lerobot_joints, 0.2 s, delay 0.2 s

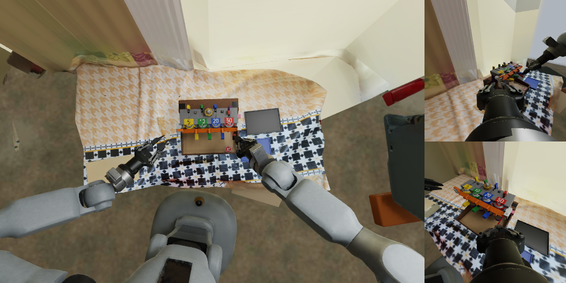R joints 25 37 -94 109 89 -18 11, 502 -109 116, 46 46 -76, 70 -71 -1, 0. L joints -29 -10 119 -127 -64 -20 -24, 435 157 190, 78 -52 -35, -55 -83 0, 23. Camera 364 -40 1082, 10 2 -99, 18 -98 0
{"right_j1.pos": 25.1, "right_j2.pos": 36.9, "right_j3.pos": -93.8, "right_j4.pos": 108.8, "right_j5.pos": 88.6, "right_j6.pos": -18.4, "right_j7.pos": 10.9, "right_grip.pos": 0, "left_j1.pos": -29.0, "left_j2.pos": -10.0, "left_j3.pos": 118.6, "left_j4.pos": -127.2, "left_j5.pos": -64.2, "left_j6.pos": -20.4, "left_j7.pos": -23.8, "left_grip.pos": 23}

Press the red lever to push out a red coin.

{"right_j1.pos": 24.9, "right_j2.pos": 36.9, "right_j3.pos": -94.2, "right_j4.pos": 108.8, "right_j5.pos": 88.6, "right_j6.pos": -18.6, "right_j7.pos": 11.1, "right_grip.pos": 0, "left_j1.pos": -29.0, "left_j2.pos": -10.0, "left_j3.pos": 118.6, "left_j4.pos": -127.2, "left_j5.pos": -64.2, "left_j6.pos": -20.4, "left_j7.pos": -23.8, "left_grip.pos": 22}
